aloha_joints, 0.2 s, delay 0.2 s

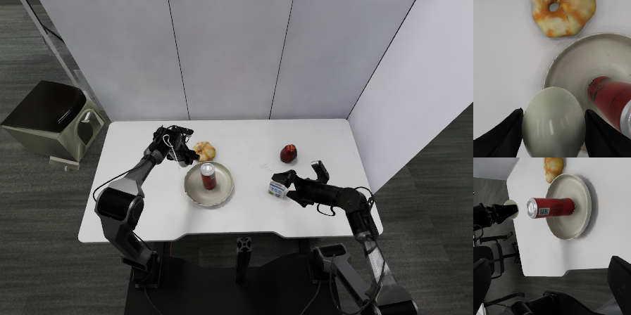R joints 7 45 -43 45 58 21, 182 -151 291, 48 67 -57, -19 -55 -81, 92. L joints -19 94 -75 2 59 -4, 354 190 175, 25 -7 -97, -27 -96 0, 46. Camera -200 16 1060, 54 -2 -84, -2 -100 2
[-0.326, 1.634, -1.315, 0.032, 1.033, -0.062, 0.46, 0.130, 0.786, -0.744, 0.787, 1.005, 0.361, 0.92]

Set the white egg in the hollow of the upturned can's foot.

[-0.477, 1.531, -1.277, 0.026, 1.056, -0.021, 0.42, 0.130, 0.786, -0.744, 0.787, 1.005, 0.361, 0.92]
